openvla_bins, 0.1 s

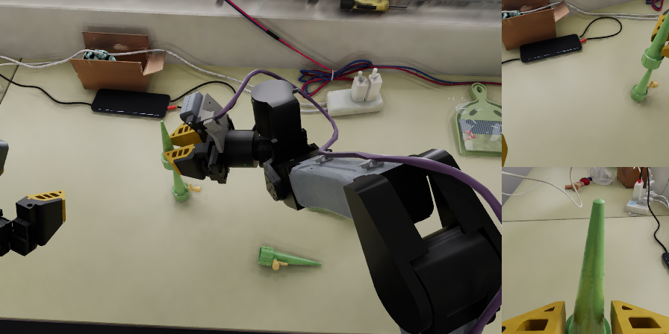R -120 -29 677, -97 -2 23, 14 -84 52, 22. L -288 21 560, 37 -42 83, 91 35 -23, 93. Camera 699, 0 -54 -84

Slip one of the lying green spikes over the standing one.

128 129 130 128 128 128 8 128 128 128 128 128 128 255
